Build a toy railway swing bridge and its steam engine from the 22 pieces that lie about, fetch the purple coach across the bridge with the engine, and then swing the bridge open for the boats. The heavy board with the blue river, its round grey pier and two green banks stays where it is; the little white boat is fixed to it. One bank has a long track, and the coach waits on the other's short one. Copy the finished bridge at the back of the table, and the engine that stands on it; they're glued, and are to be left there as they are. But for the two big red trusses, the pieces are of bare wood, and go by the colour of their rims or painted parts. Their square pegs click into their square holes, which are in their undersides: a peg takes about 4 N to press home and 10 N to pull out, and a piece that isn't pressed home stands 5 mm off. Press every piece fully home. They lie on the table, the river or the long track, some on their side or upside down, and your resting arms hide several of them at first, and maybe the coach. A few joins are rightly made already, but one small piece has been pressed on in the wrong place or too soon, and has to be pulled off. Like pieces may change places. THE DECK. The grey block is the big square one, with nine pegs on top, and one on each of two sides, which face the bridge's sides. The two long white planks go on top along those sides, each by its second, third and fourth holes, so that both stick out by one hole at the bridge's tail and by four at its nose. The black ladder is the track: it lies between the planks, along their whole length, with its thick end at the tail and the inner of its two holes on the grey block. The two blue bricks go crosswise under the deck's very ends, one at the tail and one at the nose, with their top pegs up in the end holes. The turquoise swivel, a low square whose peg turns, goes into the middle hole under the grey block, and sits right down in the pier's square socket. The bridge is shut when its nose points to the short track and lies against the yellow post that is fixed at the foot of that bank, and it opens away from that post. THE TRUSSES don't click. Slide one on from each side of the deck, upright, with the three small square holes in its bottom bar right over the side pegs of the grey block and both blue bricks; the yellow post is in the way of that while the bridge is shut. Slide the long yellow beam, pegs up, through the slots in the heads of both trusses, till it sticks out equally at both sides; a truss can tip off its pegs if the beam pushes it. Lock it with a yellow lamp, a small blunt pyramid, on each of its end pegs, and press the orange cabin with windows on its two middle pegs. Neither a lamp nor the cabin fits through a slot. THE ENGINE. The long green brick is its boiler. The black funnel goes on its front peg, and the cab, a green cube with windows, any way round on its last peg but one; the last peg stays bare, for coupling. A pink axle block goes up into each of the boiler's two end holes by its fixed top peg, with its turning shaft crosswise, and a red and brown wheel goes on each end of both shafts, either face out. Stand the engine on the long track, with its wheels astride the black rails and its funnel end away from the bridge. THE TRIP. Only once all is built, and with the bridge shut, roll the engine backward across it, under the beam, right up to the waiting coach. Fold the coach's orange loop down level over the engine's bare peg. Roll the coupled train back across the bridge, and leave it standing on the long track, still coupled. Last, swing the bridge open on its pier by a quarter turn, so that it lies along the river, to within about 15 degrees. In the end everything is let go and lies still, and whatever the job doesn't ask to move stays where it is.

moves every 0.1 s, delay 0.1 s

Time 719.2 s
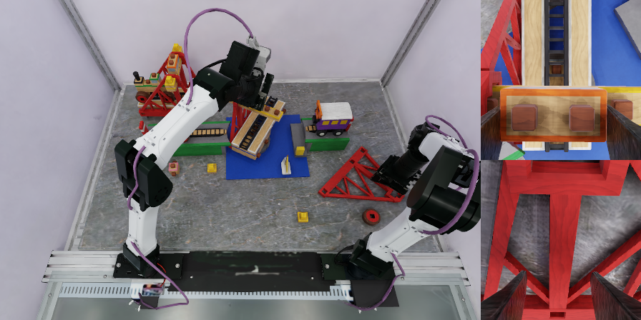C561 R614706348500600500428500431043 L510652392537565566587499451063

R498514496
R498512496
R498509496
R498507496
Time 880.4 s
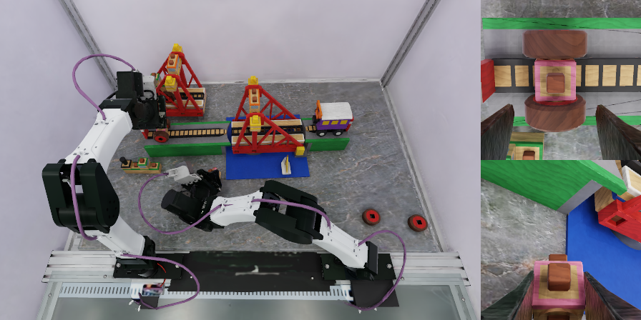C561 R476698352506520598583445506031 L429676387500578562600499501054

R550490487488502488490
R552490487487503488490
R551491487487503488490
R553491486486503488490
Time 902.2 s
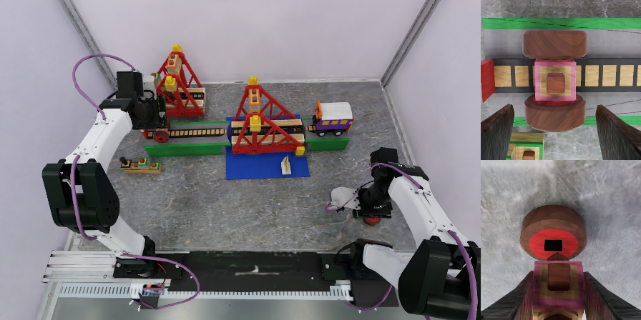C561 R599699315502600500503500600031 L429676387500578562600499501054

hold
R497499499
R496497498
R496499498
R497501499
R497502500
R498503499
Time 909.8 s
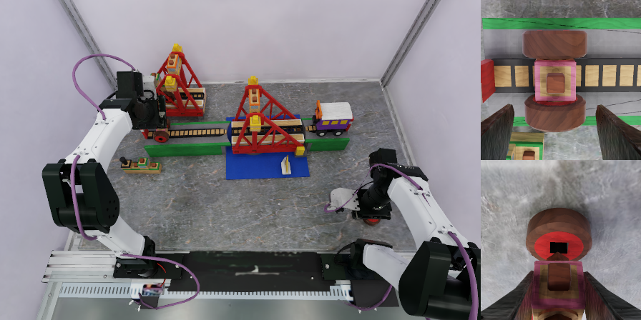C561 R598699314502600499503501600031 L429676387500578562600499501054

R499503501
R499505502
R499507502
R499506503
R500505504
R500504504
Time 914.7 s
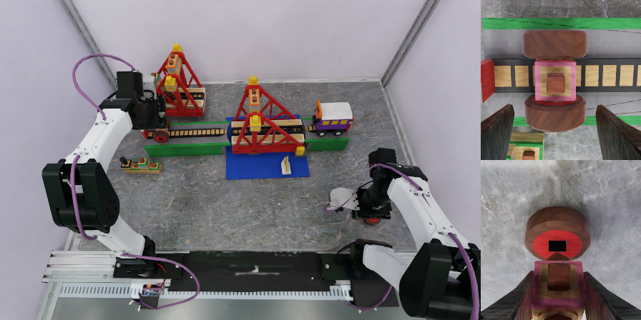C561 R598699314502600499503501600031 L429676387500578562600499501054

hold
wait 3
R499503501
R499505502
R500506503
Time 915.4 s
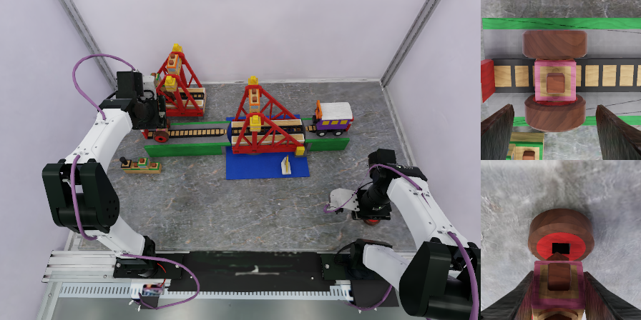C561 R598699313502600498503502600031 L429676387500578562600499501054

R500506503
R500505504
R500505503
R500503503
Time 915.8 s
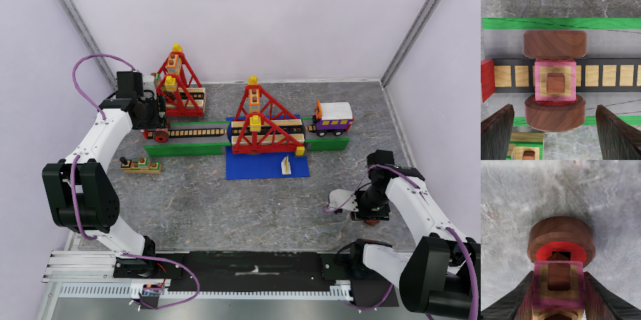C561 R598701313502600498503502600031 L429676387500578562600499501054

R500503503
R500503502
R500503502
R499503501
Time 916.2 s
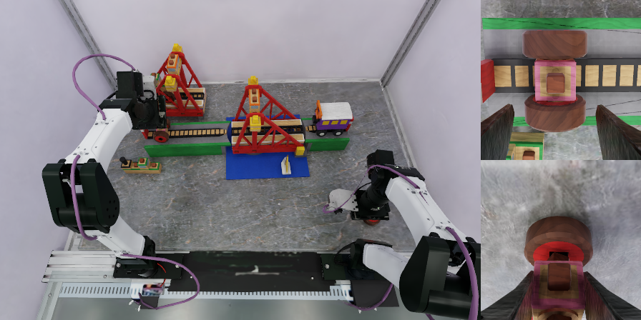C561 R599701314502600498503502600031 L429676387500578562600499501054

R499503501
R499502501
R499502501
R499502501
R501496502
R502490502
R501487502
R499485503502501501490
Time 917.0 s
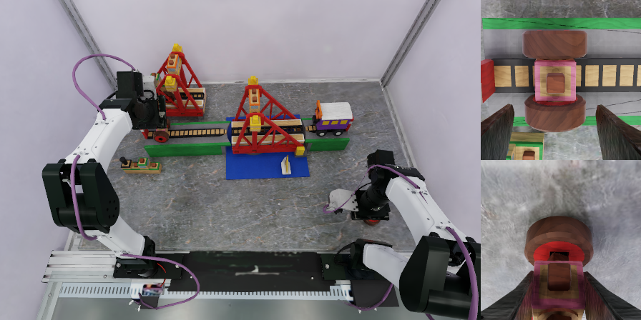C561 R599701314502600498503502600031 L429676387500578562600499501054

R499488504
R499492504
R499493504
R500493504
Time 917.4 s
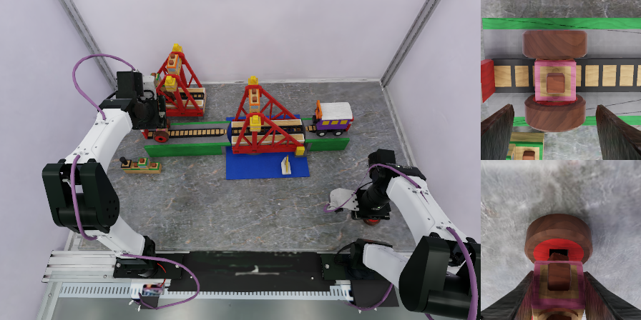C561 R599701314502600498503502600031 L429676387500578562600499501054

R500493504
R500493504
R500493504
R500493504
R500493504
R500493504
R500495502
R500497500
hold
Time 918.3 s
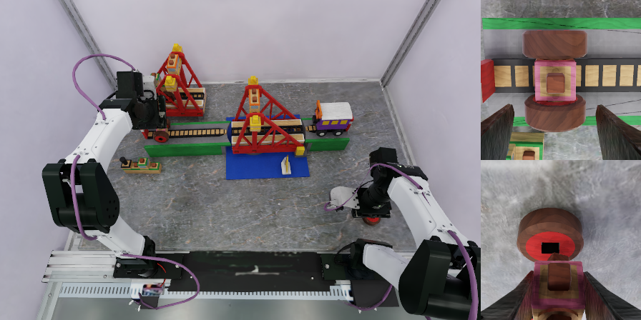C561 R599699315502600501503499600031 L429676387500578562600499501054

hold
hold
hold
hold
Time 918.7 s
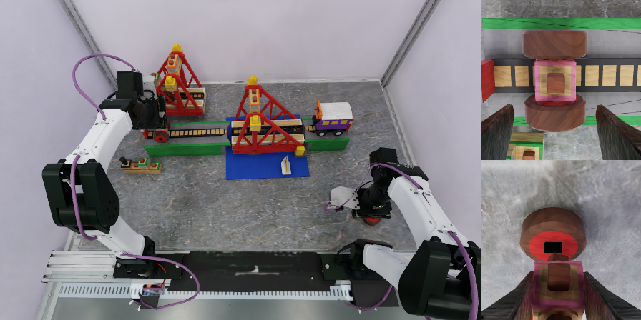C561 R599699315502600500503500600031 L429676387500578562600499501054

R499499500500500500490
R498498499500499499490
R498499498
R499502498
R499502499
R500503499
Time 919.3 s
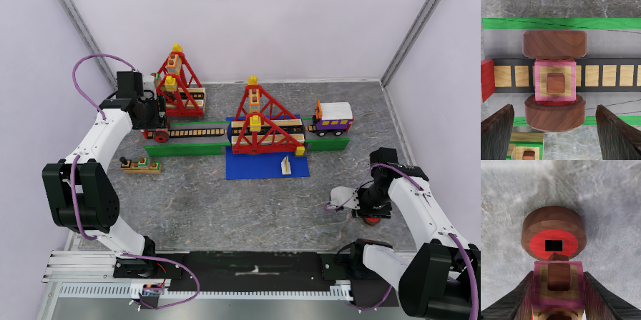C561 R598698315502600501504499600031 L429676387500578562600499501054

R500503499
R500503499
R500503499
R500503499
R500503499
R500503498
R500503497
R500503497
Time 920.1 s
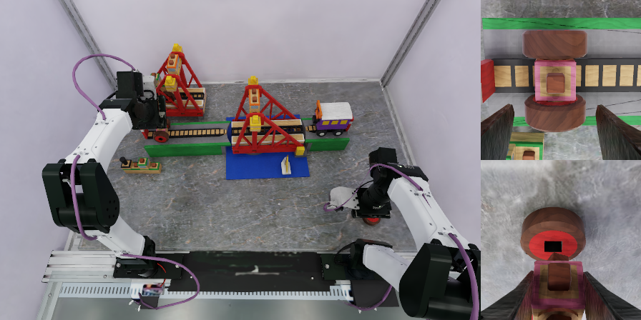C561 R598698315502600501503499600031 L429676387500578562600499501054

R500503497
R500502498
hold
hold
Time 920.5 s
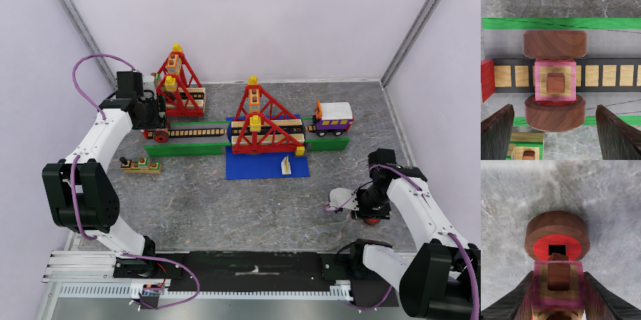C561 R598699314501600500503500600031 L429676387500578562600499501054

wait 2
R502502501
R503505502500501500490
R503506502
R503506502
R502505502
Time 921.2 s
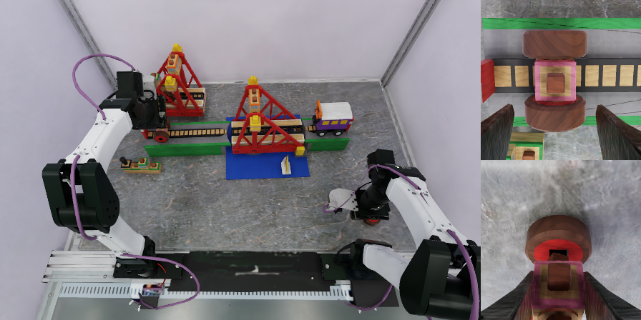C561 R598700314502600499503501600031 L429676387500578562600499501054

R502505502
R502504502
R502503501
R502503502
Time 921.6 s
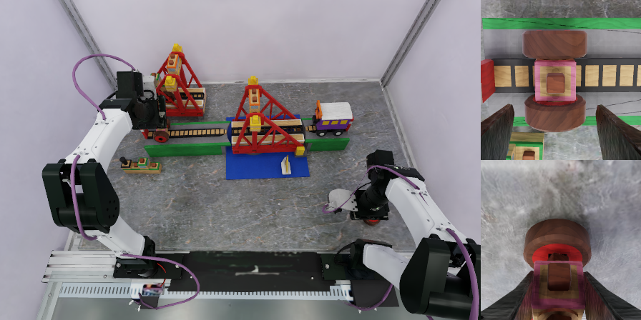C561 R598701314502600499503501600031 L429676387500578562600499501054

R502503502
R502503502
R502503501
R502503502
R502503502
R503496501
R503490502
R504487501
R505485501
R505489502
R504494503
R503496503
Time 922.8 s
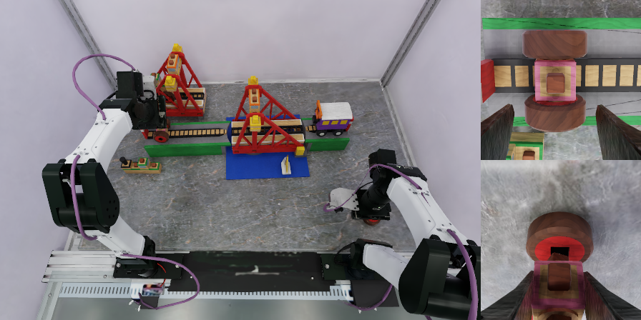C561 R599700314502600499505501600031 L429676387500578562600499501054

R503495504
R503496503
R503496503
R502496503
R502495504
R502496504
R502496503
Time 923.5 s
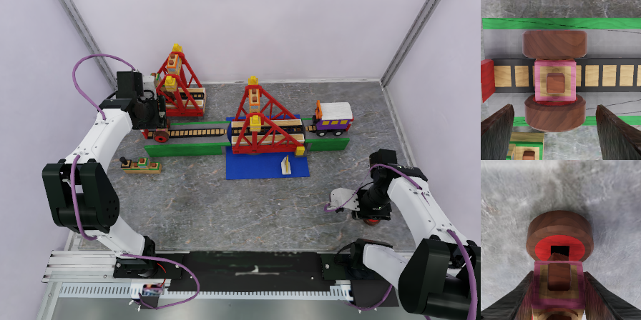C561 R599700314502600499504501600031 L429676387500578562600499501054

R501496503
R500496503
R500497502
hold
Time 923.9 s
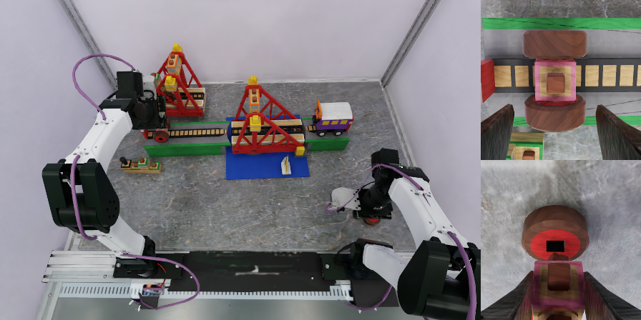C561 R599699314502600501504499600031 L429676387500578562600499501054

hold
hold
hold
hold
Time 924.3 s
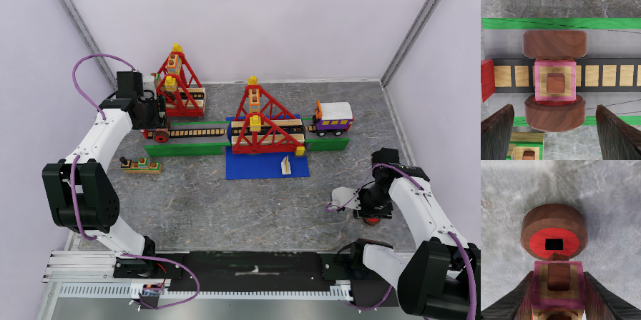C561 R599699314502600500503500600031 L429676387500578562600499501054

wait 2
R498499500
R497498499499499500490
R497499499
R498502499
R498502499
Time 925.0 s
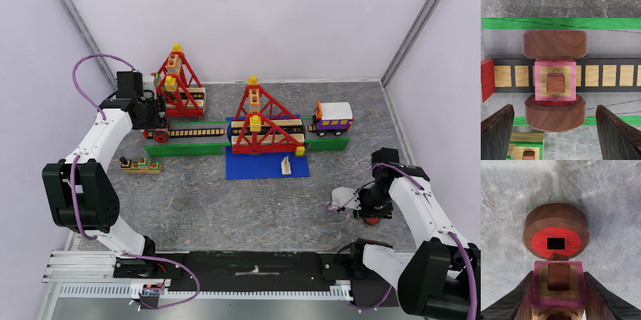C561 R599698314502600500503500600031 L429676387500578562600499501054

R498502499
R498502499
R499502499
R499502499
R499502499
R499502499
R499502499
R500502499
R500502499
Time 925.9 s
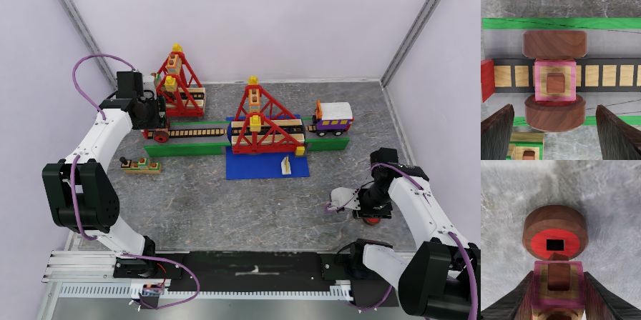C561 R599698314502600500502500600031 L429676387500578562600499501054

R500502499
R500502498
R500502498
R500502498
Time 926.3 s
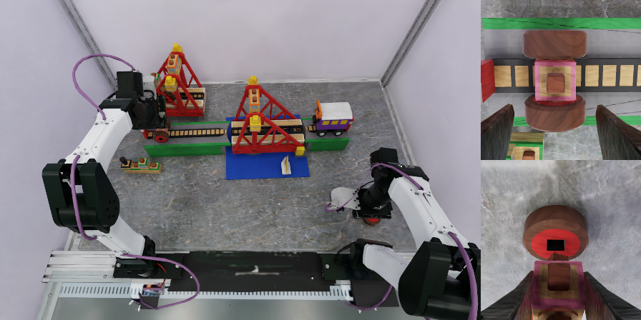C561 R599698314502600500503500600031 L429676387500578562600499501054

R500502498
R500502498
hold
hold
hold
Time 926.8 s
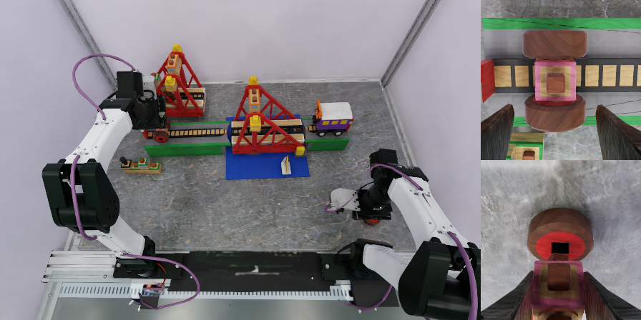C561 R599699313502600499503501600031 L429676387500578562600499501054

hold
R500502502
R500505503
R500506503
R500506503
R500505503
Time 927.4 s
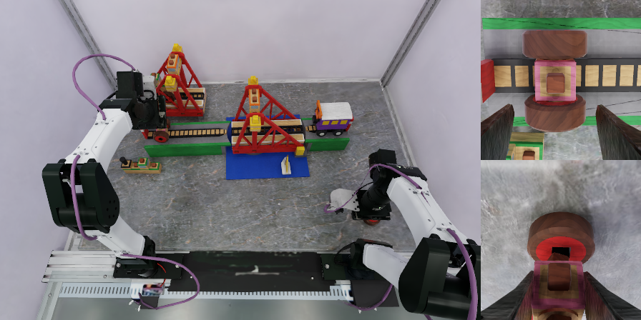C561 R599700313502600498503502600031 L429676387500578562600499501054

R501505503
R501504503
R501502502
R501502502
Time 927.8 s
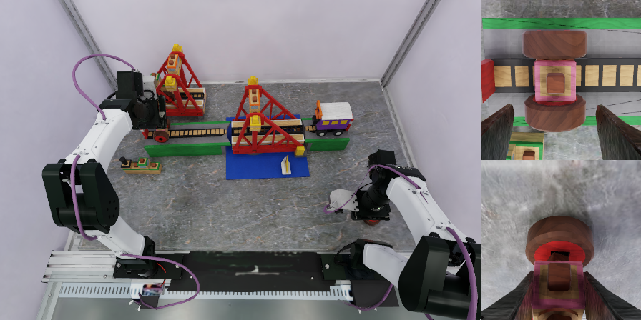C561 R599701314502600498503502600031 L429676387500578562600499501054

R501502502
R501503502
R501503502
R501502502
R500502502
R501496502
R501490502
R499487502
R498485502
R498488504
R499493504
R499494503
R500494503
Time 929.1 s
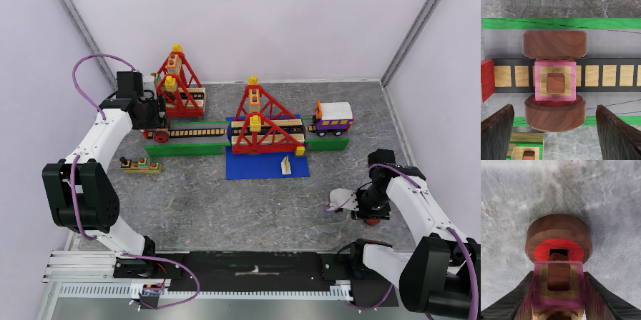C561 R598700314502600498503502600031 L429676387500578562600499501054

R500494503
R500494503
R500494503
R500494503
R500494503
R500494503
R500495503
R499497501
hold
